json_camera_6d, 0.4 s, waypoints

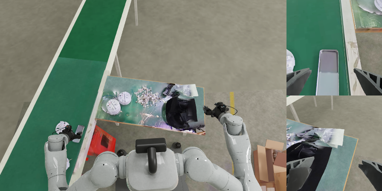R 455 70 1190, -18 -41 89, 98 -18 11, 79. L -483 259 1264, 12 -11 99, 98 15 -10, 69. Camera 1299, -2 -49 -87
{"right": {"position": [0.455, 0.070, 1.190], "rotation": [-0.112, -0.894, -0.435, 0.978, -0.177, 0.112], "gripper": 0.079}, "left": {"position": [-0.483, 0.259, 1.264], "rotation": [0.137, -0.983, -0.123, 0.984, 0.149, -0.100], "gripper": 0.069}}

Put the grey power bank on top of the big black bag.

{"right": {"position": [0.458, 0.069, 1.189], "rotation": [-0.113, -0.892, -0.437, 0.978, -0.178, 0.110], "gripper": 0.079}, "left": {"position": [-0.487, 0.265, 1.275], "rotation": [0.136, -0.984, -0.115, 0.984, 0.148, -0.103], "gripper": 0.068}}
